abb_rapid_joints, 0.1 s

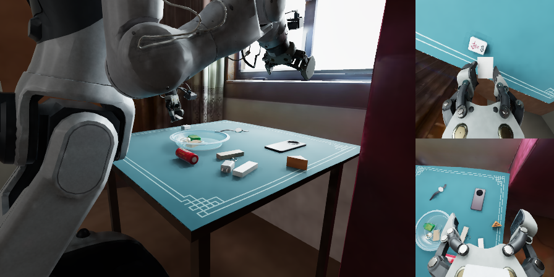R joints -89 -79 94 -127 -76 -3 65, 456 -248 266, 80 12 -58, 14 -99 -2, 121. L joints 17 -37 13 -70 33 -33 -30, 420 356 58, 9 -18 -98, -89 -47 1, 32. Camera -192 -656 259, 61 75 -25, 78 -63 0
T_ROB_R: MoveAbsJ [-88.7,-79.3,93.7,-126.7,-75.7,-2.9,64.8], vmax, fine, tool0;
T_ROB_R: g_MoveTo 120.6;
T_ROB_L: MoveAbsJ [17.3,-37.1,13.4,-70.0,33.4,-33.0,-30.5], vmax, fine, tool0;
T_ROB_L: g_MoveTo 31.7;

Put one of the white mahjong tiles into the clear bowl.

T_ROB_L: MoveAbsJ [14.7,-34.5,12.8,-77.5,31.7,-31.7,-34.8], vmax, fine, tool0;
T_ROB_L: g_MoveTo 0.0;
